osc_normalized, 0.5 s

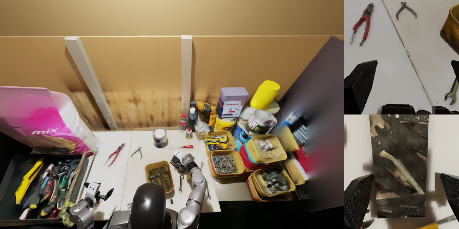R 371 -129 33, 22 25 -94, 77 -64 1, 72. L 160 291 187, 76 -27 -59, -31 -95 4, 82. Camera -50 -61 1051, 66 0 -75, 3 -100 2

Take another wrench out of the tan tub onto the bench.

[-0.087, 0.157, 0.392, -0.074, 0.010, 0.426, 0.23, 0.000, 0.000, 0.000, 0.000, 0.000, 0.000, -1.00]
